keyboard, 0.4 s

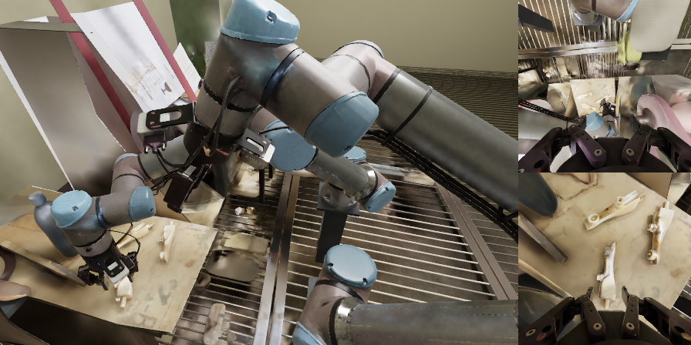R -402 710 409, 0 100 1, 94 0 33, 60. L -133 321 356, -46 88 10, -26 -2 -96, 88. Camera 768, -1 62 79, 100 1 0

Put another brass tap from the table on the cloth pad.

R> f23
